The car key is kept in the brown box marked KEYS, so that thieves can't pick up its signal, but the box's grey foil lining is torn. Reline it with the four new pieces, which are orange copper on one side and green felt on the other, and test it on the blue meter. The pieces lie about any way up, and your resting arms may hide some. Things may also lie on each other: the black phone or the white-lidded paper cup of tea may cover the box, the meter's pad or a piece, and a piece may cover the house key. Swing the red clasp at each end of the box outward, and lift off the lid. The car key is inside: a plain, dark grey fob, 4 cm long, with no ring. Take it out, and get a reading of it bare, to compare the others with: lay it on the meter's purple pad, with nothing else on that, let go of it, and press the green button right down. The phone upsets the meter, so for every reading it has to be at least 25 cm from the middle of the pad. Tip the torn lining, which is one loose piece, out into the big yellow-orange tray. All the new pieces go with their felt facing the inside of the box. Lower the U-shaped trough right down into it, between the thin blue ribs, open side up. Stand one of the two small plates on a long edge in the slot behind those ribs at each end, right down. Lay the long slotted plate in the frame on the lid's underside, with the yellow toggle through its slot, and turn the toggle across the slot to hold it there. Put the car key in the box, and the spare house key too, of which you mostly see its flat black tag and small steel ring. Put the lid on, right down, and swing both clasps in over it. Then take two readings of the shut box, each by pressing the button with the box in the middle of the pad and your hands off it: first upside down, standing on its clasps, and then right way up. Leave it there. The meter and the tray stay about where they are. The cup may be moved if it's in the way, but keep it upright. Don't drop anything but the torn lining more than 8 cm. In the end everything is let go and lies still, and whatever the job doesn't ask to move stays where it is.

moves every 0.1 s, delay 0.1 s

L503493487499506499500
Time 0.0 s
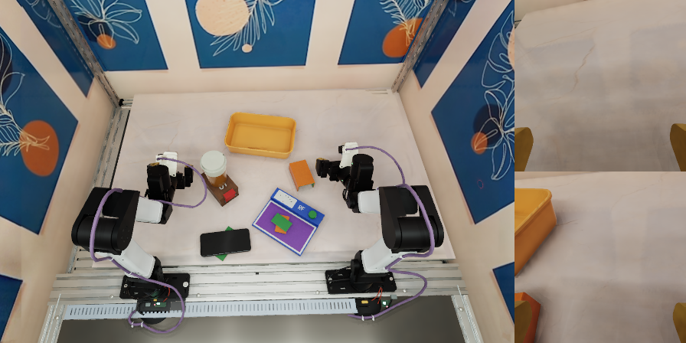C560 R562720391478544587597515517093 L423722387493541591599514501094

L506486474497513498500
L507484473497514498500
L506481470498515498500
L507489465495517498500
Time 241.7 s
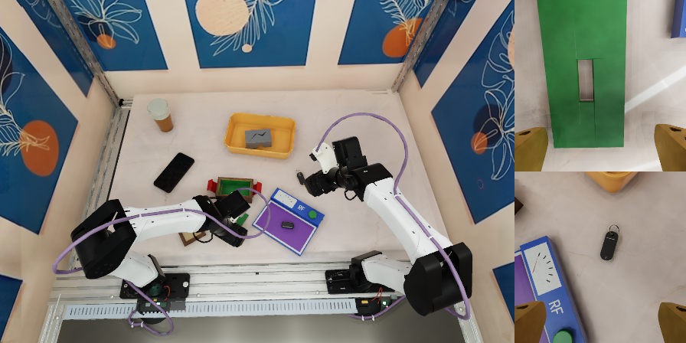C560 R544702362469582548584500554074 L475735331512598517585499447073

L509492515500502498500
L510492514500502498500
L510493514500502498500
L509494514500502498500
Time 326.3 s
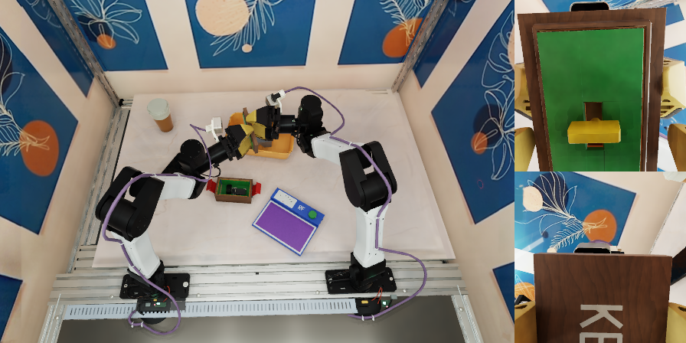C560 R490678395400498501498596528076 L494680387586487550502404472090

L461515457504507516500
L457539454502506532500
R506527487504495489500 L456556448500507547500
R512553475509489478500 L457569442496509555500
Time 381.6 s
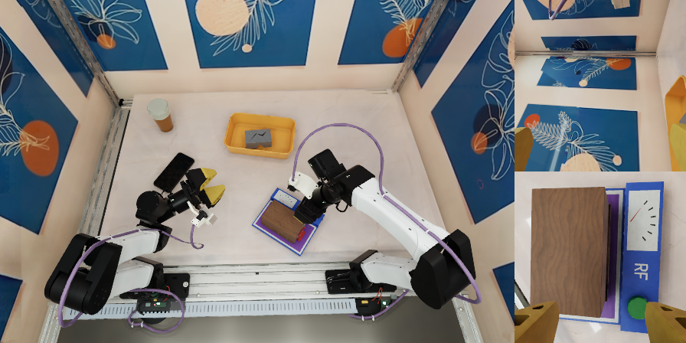C560 R529709338460590514554511583067 L472683350588486546512599507093

R477500495513504506516
R483500498511504505508
R484501503511505505510
R484501507512506506510
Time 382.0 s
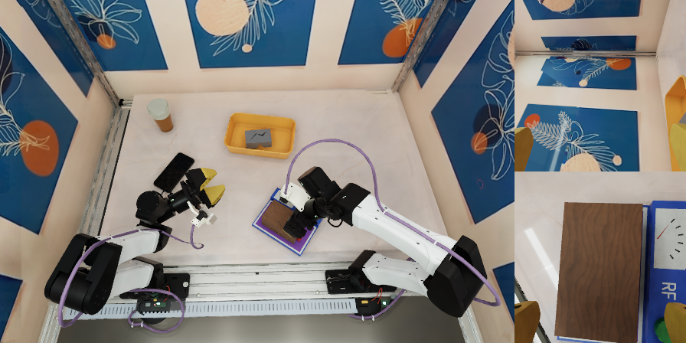C560 R524711333456588519552508585084 L472683350588486546512599507093

R484500508512506506505
R487496510511506506500
R490495512509506505500
R492497512508505504500
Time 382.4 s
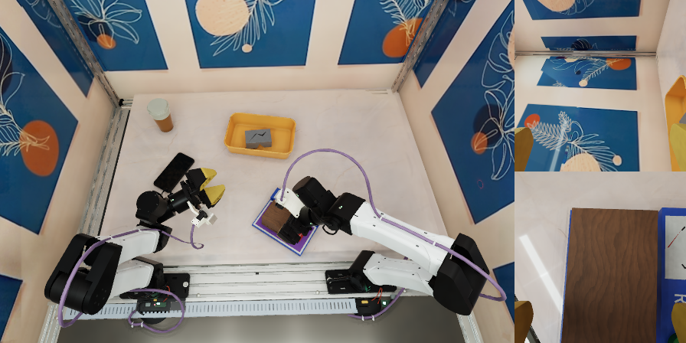C560 R520714332454585524553504585091 L472683350588486546512599507093

R494500510507504503500
R494502509506503503500
R494503509505503503500
R494502509505503502500
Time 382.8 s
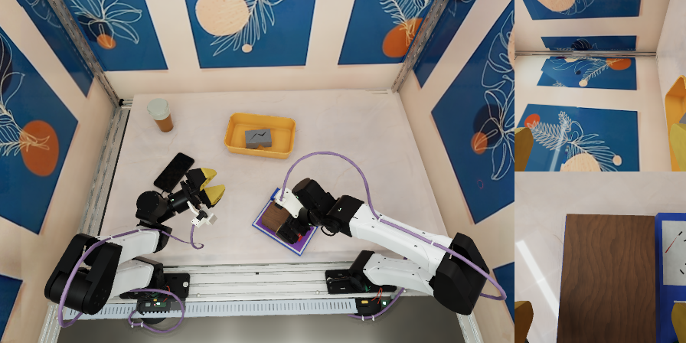C560 R520716333453584527554503584091 L472683350588486546512599507093

R495500508504503502500
R495498507504503501500
R496498507504503501500
R497499506503503501500
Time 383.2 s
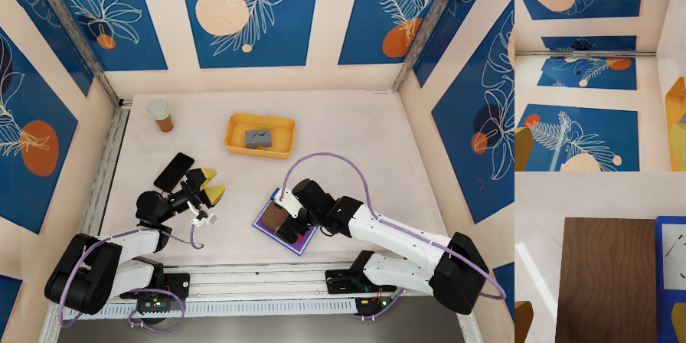C560 R519716334452583528554503584091 L472683350588486546512599507093

R497499506503503501500
R497499505503503500500
R498500503
R499500503
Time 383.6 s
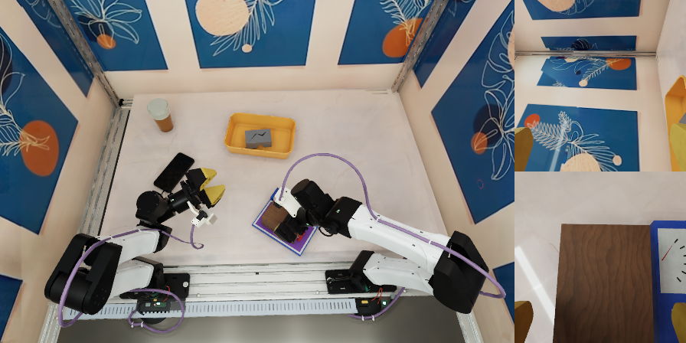C560 R518716335452582531556501583091 L472683350588486546512599507093

R501500502
hold
hold
hold
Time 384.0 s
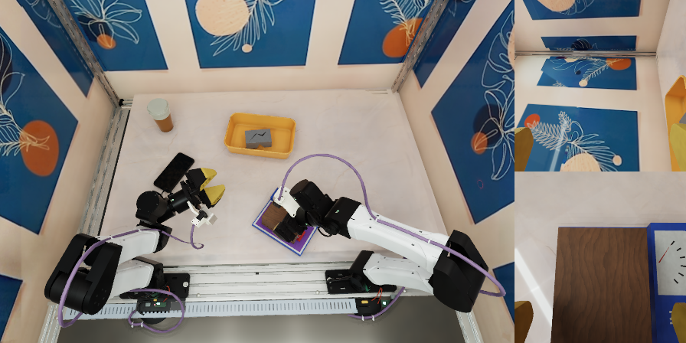C560 R518716335453582532556500583091 L472683350588486546512599507093

hold
R494502505502499504500
R487505510505499507500
R492518505502499503500
R499526498498499499500
R500518497
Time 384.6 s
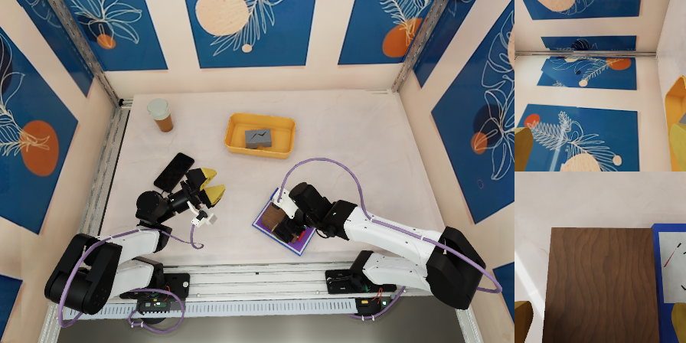C560 R518722336452582532556500583091 L472683350588486546512599507093

R499507499
R496498501
R496496501
R497497500500499501491
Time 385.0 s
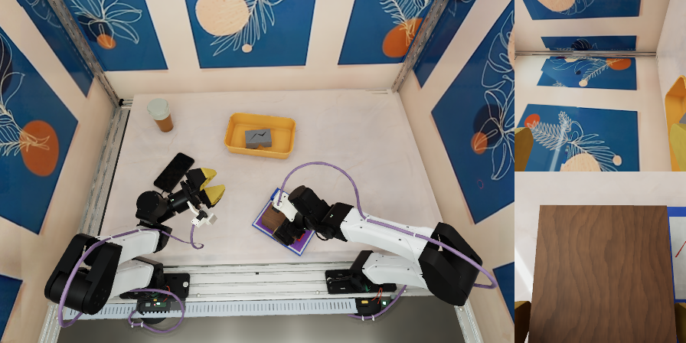C560 R518725335453582532556500583091 L472683350588486546512599507093

R498498500500499501491
R498498500500499501482
R498498500500499501482
R498498500500499501482
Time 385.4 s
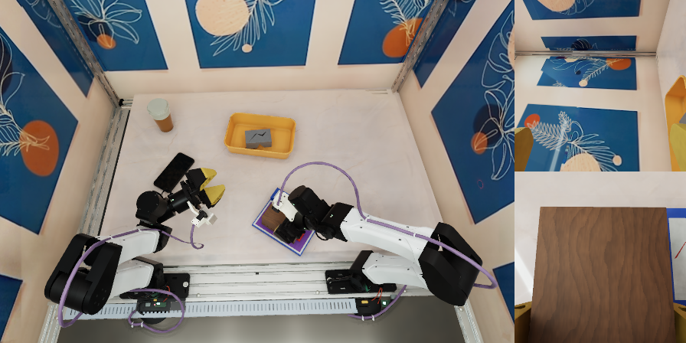C560 R518725336453582532556500583074 L472683350588486546512599507093

R498498500500499501484
R498498500500499500491
R498498500500499500491
R505490494497499497491
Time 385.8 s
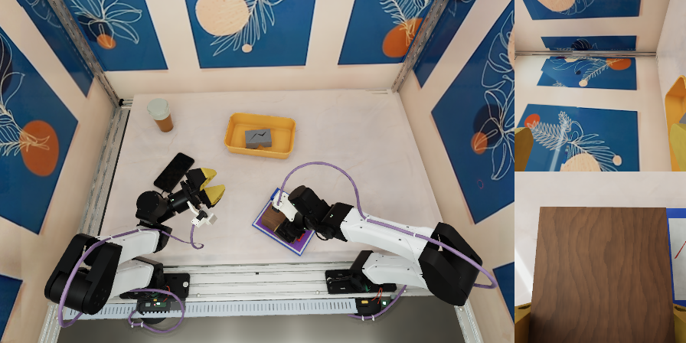C560 R518725336453582532556500583072 L472683350588486546512599507093

R512481489494499493490
R498460485485497505490
R480441484479496520490
R470430494474500532490
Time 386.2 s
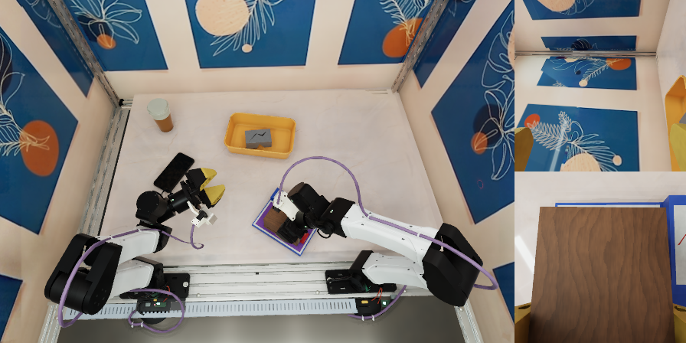C560 R519719333454586521556510582072 L472683350588486546512599507093

R467427502471503538490
R473433508469506536490
R477442509467506533490
R479446510467505532490
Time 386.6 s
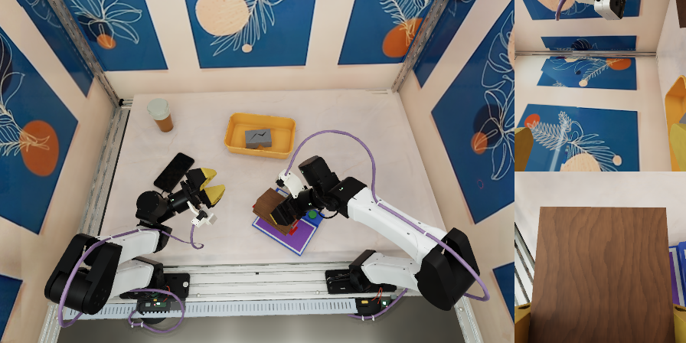C560 R512704338432573509555544571072 L472683350588486546512599507093

R479444513469505533490
R478440517471505534490
R477435521473505536490
R476428527476505539490
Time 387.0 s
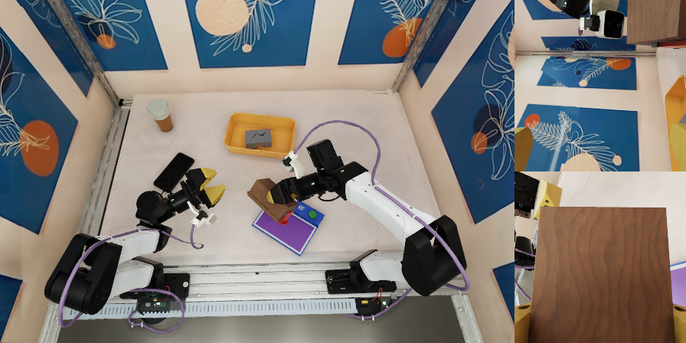C560 R509696344417555498549576543072 L472683350588486546512599507093

R478422529478505540490
R482425527480504540490
R487432522481504538490
R493470508482500526490
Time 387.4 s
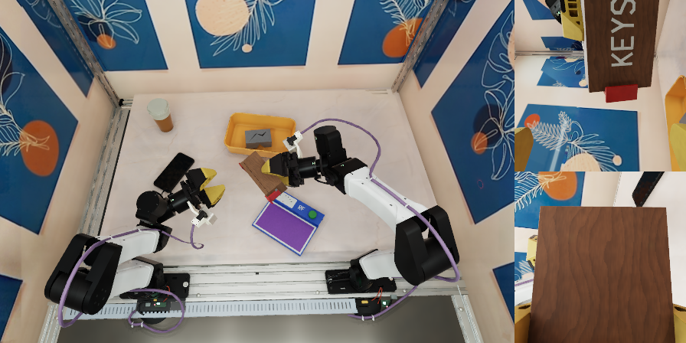C560 R503682355403525502525595516072 L472683350588486546512599507093

R496500499484498514490
R499502496492497508490
R500494496499497506490
R499483497505497506490
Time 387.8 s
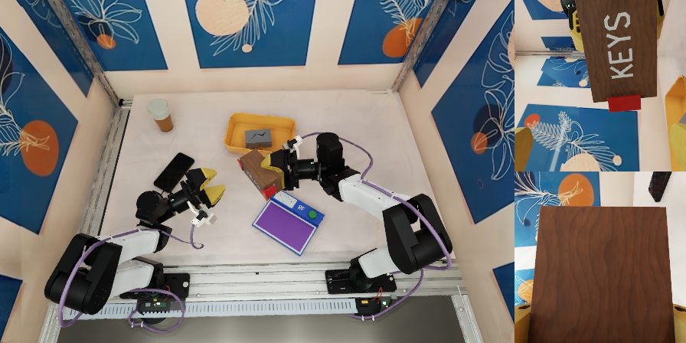C560 R502685356401514501514599493072 L472683350588486546512599507093

R499481497507496506490
R500484497506496505490
R500485497506497504490
R500488498505498503490
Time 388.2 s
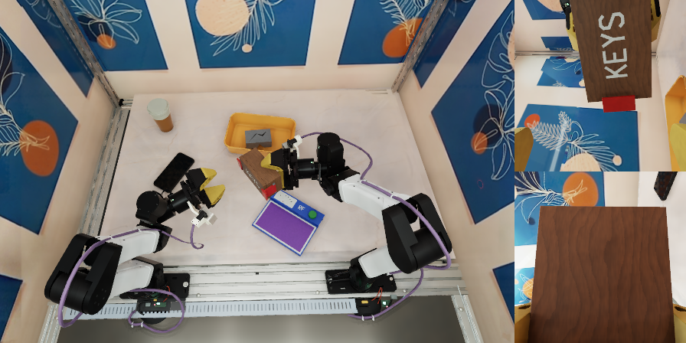C560 R502683356401511500511599495072 L472683350588486546512599507093

R500490499504499502490
R501492500503499502490
R501493501
R501495501
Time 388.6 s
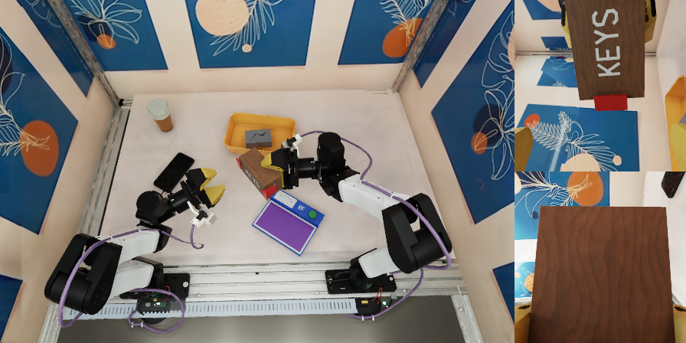C560 R502682355400509498509600497072 L472683350588486546512599507093

R500496501
R500497501
R500497501
R500497501
R500497501
R500497501
R500497501
R500497501
R500498501
hold
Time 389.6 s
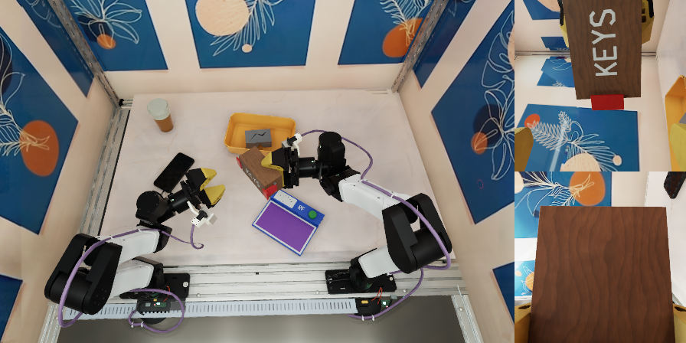C560 R502681356400509498509600498072 L472683350588486546512599507093

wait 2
L509499500500503501500
L518499501499506502500
L526498501498509502500
L529500500497510503500
L521504499497508503500
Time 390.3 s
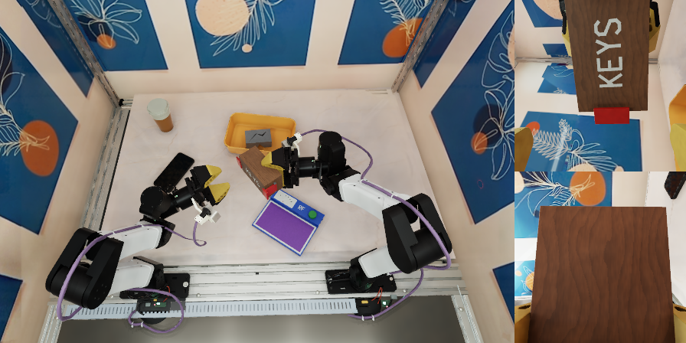C560 R502681356400509498509600498072 L477681351590486541512599506093

L519505499497507504500
L518506499497507504500
L519505498497507504500
L517506498497506503500
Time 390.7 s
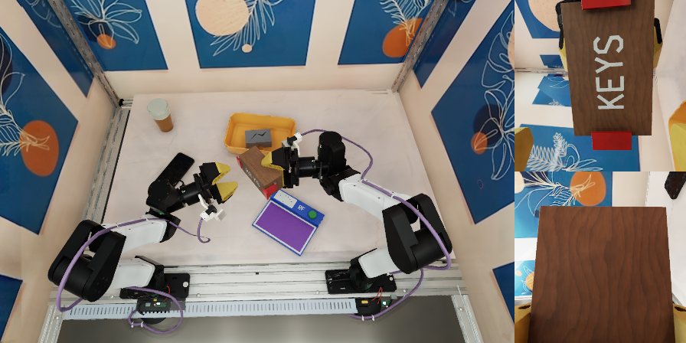C560 R502681356400509498509600498072 L482680351593488535511599504093

L514507498497505503500
L513506498497505503500
L513505499498505503500
L514504498498505503500
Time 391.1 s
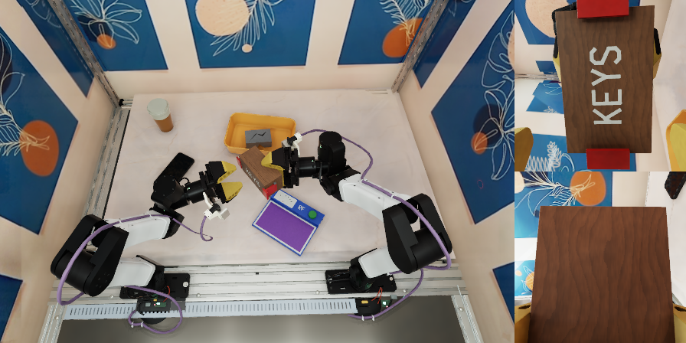C560 R502681356400509498509600498072 L486680352595490531510599502093

L513505498498505503500
L510506497498504503500
L507506497499503502500
L505506497499502502500
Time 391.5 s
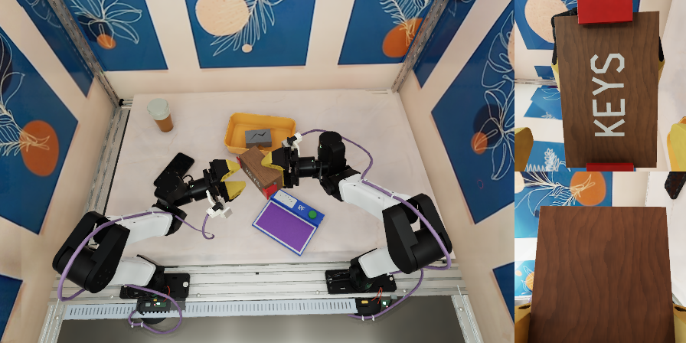C560 R502681356400509498509600498072 L488680352595491529509600501093

L505506497499502502500
L505505497
L505505497
L504504498
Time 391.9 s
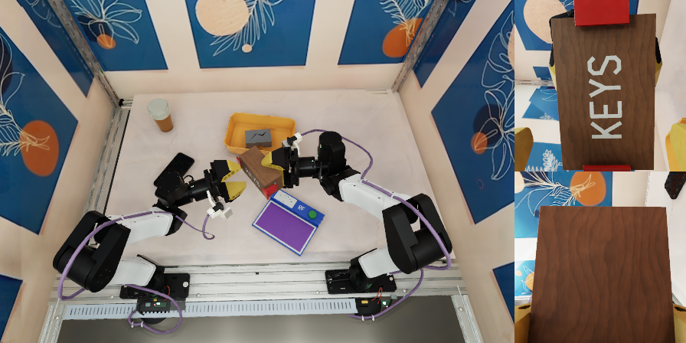C560 R502681356400509498509600498072 L488681351596491528509600500093

L502503499
hold
hold
hold
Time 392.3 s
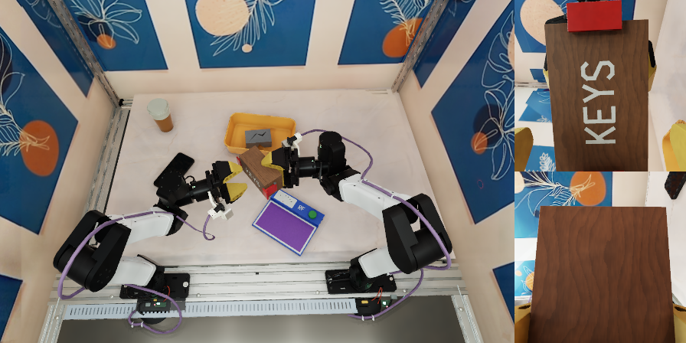C560 R502681356400509498509600498072 L489682351596493527508600500093

hold
hold
L507499501500502500500
L513498502500503500500
L511498502
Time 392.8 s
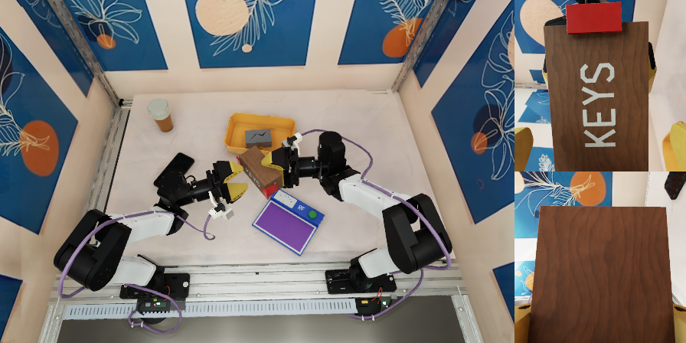C560 R502681356400509498509600498072 L490682351596493526507600500093

L509499502500502500500
L508500503
L510500503500502500500
L507499502
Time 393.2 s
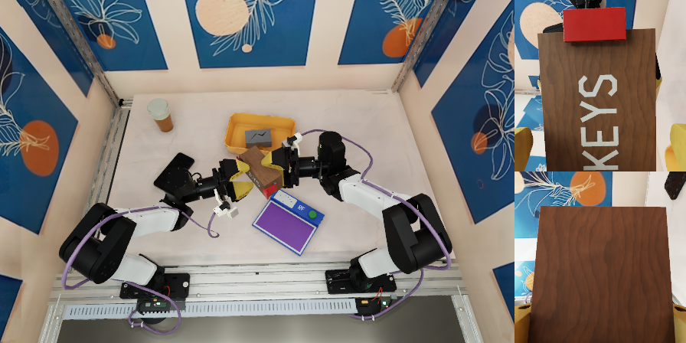C560 R502681356400509498509600498072 L495681351597493522507600499093

L506499502
L506499502500501500500
L508499503
L508500503499501500500
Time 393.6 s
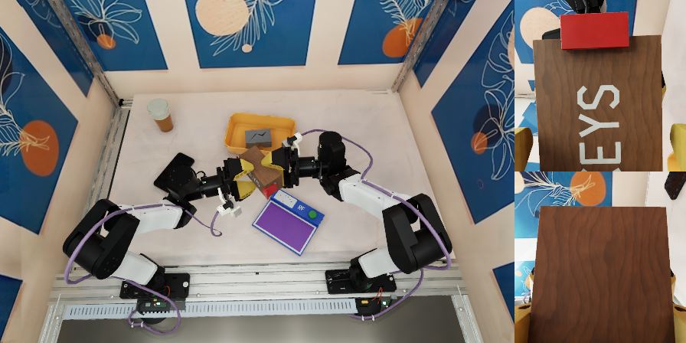C560 R502681356400509498509600498072 L497681352598493520507600499093

L505501502
L502501502
L499501502
L499500502
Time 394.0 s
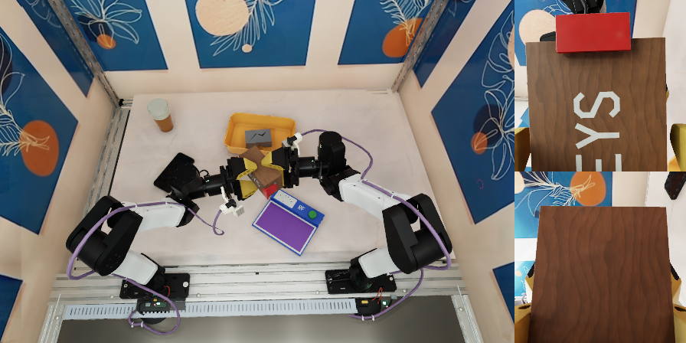C560 R502681356400509498509600498072 L499681352598493519507600499093

L499500502500499500491
L499500502500499500491
L499500502500499500482
L499500502500499500482
L499500501500499500482
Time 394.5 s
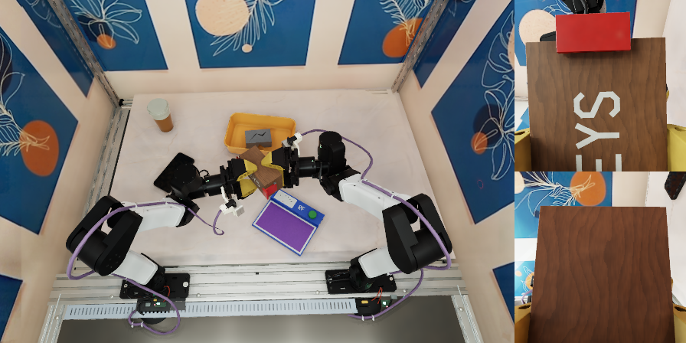C560 R502681356400509498509600498072 L499681352598493519507600499077

L499500501500500500485
L499501501500500500491
L499501501500500500491
L500500500500500500491
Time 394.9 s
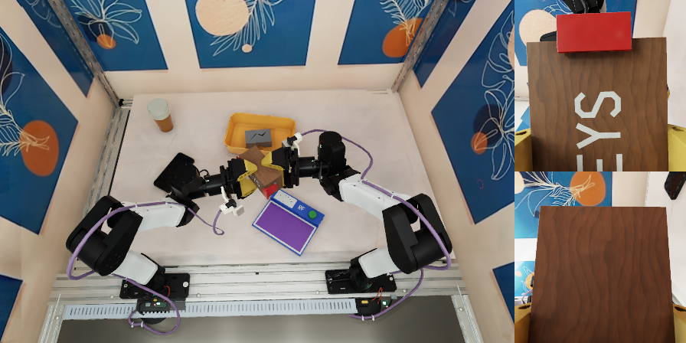C560 R502681356400509498509600498072 L499681352598493519507600499076

hold
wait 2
R500500500500500500520
R500500500500500500520
R500500500500500500513
